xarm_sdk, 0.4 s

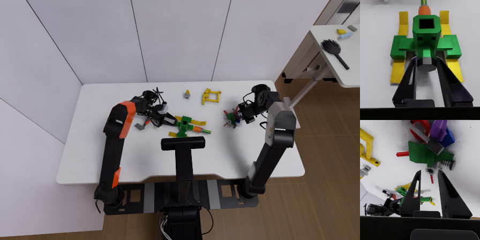R 341 -309 61, 22 37 -90, -87 -35 -35, 25. L 331 18 44, -28 -88 -39, -95 30 -1, 29. Camera -144 24 921, 49 -3 -87, -5 -100 1
right.set_servo_cartesian([340.9, -309.5, 60.9, -158.8, 14.1, -62.4])
right.set_gripper_position(226)
left.set_servo_cartesian([331.2, 18.2, 44.1, -178.9, -67.3, -108.7])
left.set_gripper_position(265)

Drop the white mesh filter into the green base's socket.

right.set_servo_cartesian([342.7, -314.5, 60.5, -159.4, 14.3, -64.1])
right.set_gripper_position(221)
left.set_servo_cartesian([330.4, 18.8, 41.8, -180.0, -67.5, -107.7])
left.set_gripper_position(211)
